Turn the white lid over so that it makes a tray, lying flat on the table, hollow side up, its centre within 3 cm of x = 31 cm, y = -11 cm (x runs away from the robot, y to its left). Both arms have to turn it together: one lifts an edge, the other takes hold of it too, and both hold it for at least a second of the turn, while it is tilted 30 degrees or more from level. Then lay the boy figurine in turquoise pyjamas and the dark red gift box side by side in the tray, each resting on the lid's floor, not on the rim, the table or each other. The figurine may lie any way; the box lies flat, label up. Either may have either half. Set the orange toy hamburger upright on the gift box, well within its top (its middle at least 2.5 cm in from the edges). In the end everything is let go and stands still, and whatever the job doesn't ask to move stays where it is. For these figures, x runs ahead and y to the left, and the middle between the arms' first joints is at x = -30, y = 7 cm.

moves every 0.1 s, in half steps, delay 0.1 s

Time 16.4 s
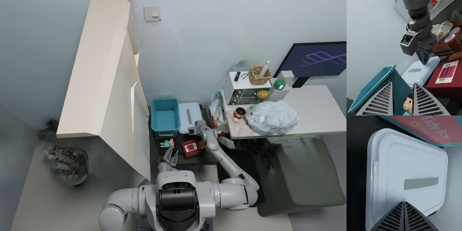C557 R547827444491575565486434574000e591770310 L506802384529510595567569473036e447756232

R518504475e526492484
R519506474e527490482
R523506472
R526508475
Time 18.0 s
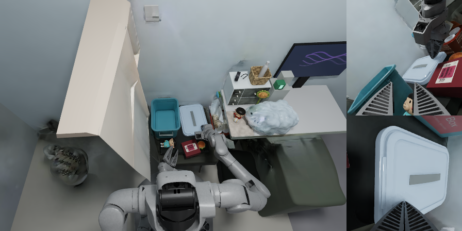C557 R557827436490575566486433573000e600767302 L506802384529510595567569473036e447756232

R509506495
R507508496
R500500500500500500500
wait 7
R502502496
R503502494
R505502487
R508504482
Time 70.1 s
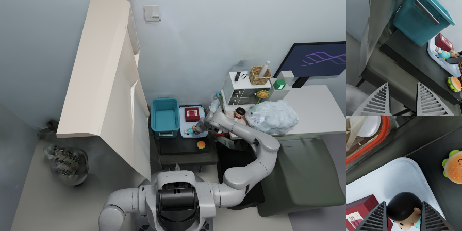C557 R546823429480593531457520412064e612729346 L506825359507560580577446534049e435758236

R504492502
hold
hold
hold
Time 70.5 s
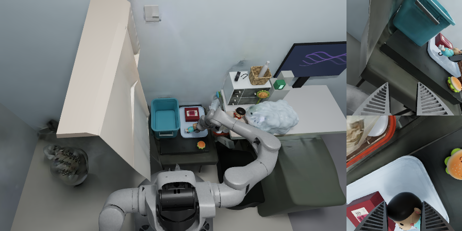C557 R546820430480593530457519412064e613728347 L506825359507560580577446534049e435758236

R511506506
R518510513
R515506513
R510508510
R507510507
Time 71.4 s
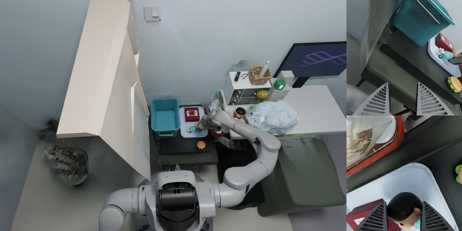C557 R550824432481593530457520412064e613728346 L506825359507560580577446534049e435758236

R500512500
R500512500
R497508500501500501520
R497504500501500501520
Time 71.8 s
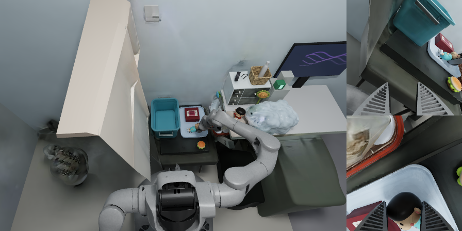C557 R550826432481593530457520412067e613728346 L506825359507560580577446534049e435758236

R497502500500498500514e503490503
R496498501e501490504
R496490507
R497498503
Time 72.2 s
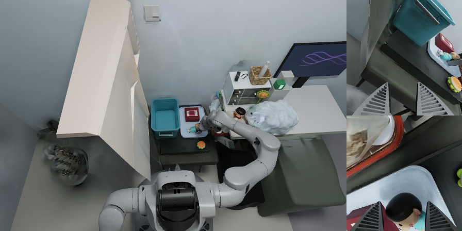C557 R550826433480593530458520412082e613728346 L506825359507560580577446534049e435758236

R500506494
R500502497
hold
hold
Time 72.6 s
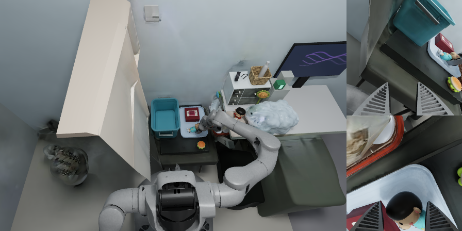C557 R550826433480593530458520412082e613727346 L506825359507560580577446534049e435758236

hold
hold
R502490496
R504478490
R512464478499504501500
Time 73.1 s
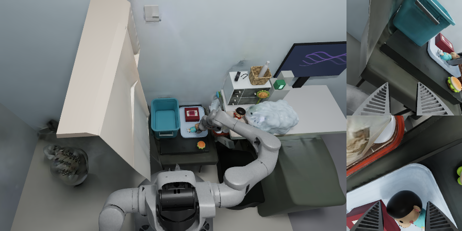C557 R550825432480593530458520411082e614727346 L506825359507560580577446534049e435758236

R515454469494508503500
R518468450490512504500
R519484435486516505500
R521498430486518505500
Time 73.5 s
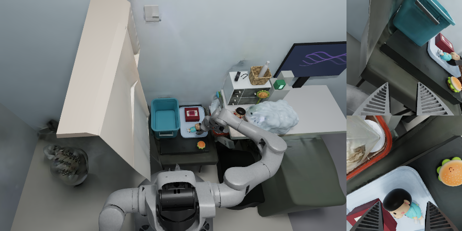C557 R551817424479594527452514413082e618724343 L506825359507560580577446534049e435758236

R519502430489516505500
R517504428490514504500
R517504434491512505500
R515504447493510504500e523482467
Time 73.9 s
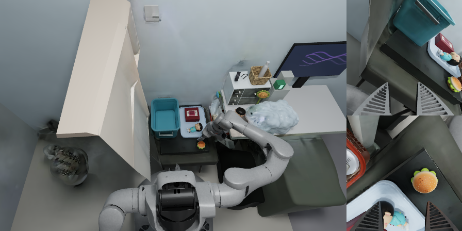C557 R553817411477595522443505418082e622723337 L506825359507560580577446534049e435758236

R512502458496508504500
R506492475500506503500
R506496478500506503500
R505498479
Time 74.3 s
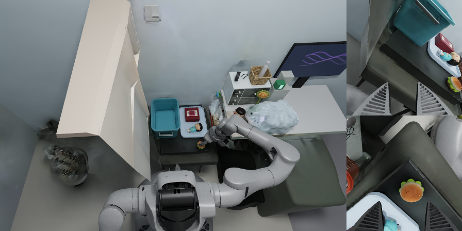C557 R555817402475595520438501421082e626720331 L506825359507560580577446534049e435758236

R503500483500504503500
R500498486
R502500487
R503498489
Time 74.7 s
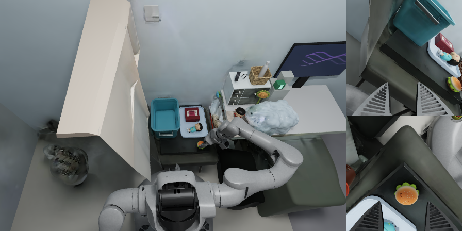C557 R555817399474594521437500423082e628719328 L506825359507560580577446534049e435758236

R500498489499502501500
R500500489
R502500493
hold
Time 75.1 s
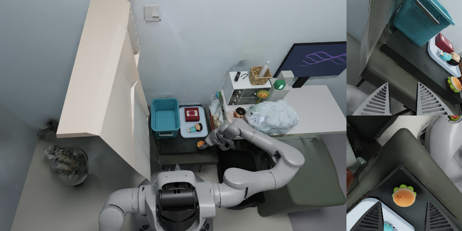C557 R556817397474594520436499423082e628718327 L506825359507560580577446534049e435758236

hold
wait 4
R493524507499502499500
R486550514496504496500
R484556510
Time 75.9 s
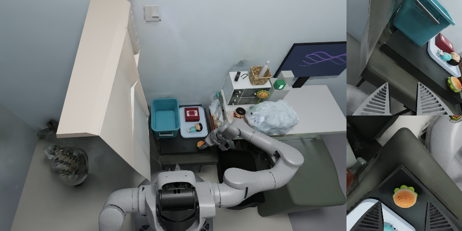C557 R555819398475595521435499424082e628719327 L506825359507560580577446534049e435758236

R487548504
R493536504500500500495
R494526503500500500495
R500514503499500499490
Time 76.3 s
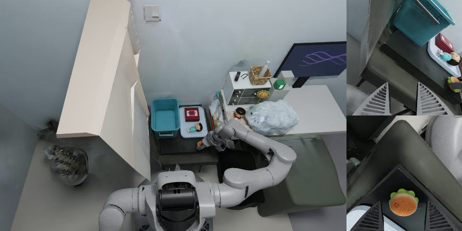C557 R552827399475595519434498424079e625724331 L506825359507560580577446534049e435758236

R501506501500500497490
R504504499500498497490
R503502497500498500490
R503502497500500500490
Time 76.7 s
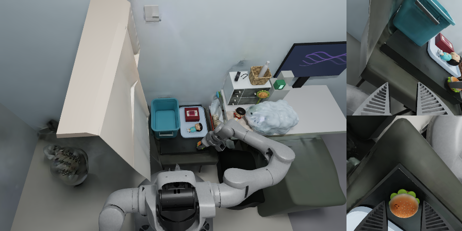C557 R552828400476595519435499424063e624725332 L506825359507560580577446534049e435758236

R503502500500500500490
R500502497500500500490
R501502499500500500490
R500492500500500500490
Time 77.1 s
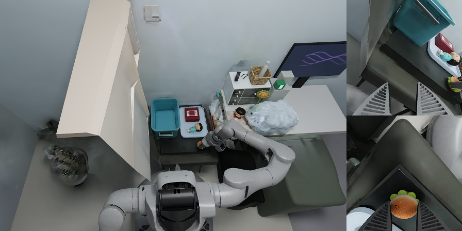C557 R553829400476595519435499424046e624725331 L506825359507560580577446534049e435758236

R500484500500500500490
R500458511500500500490
R501436524500500500495
R499426528500500500495
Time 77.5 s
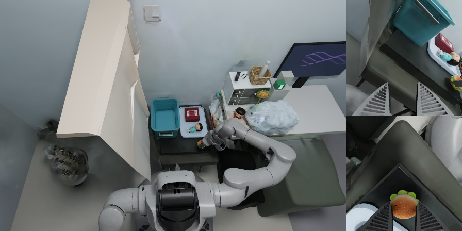C557 R552824400476595519435498424043e624723332 L506825359507560580577446534049e435758236

R499426528501500499495
R500454520501500499505
R501482513
R501496504
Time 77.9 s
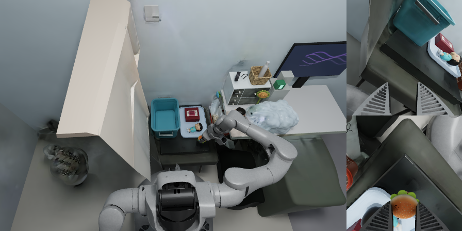C557 R552813404476595519435499424043e623720336 L506825359507560580577446534049e435758236

R501496501
R501496501
R501496501
hold
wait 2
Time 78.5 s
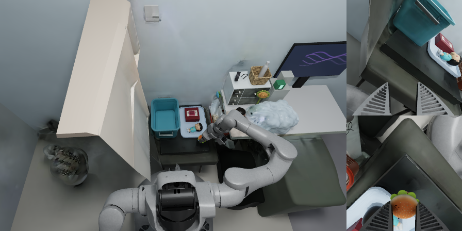C557 R552813404476595519435499424043e623720337 L506825359507560580577446534049e435758236

hold
R495496521497502503500
R492492541496504504500
R487488565497504506500
R483486572496504507500
R483488569494504506500
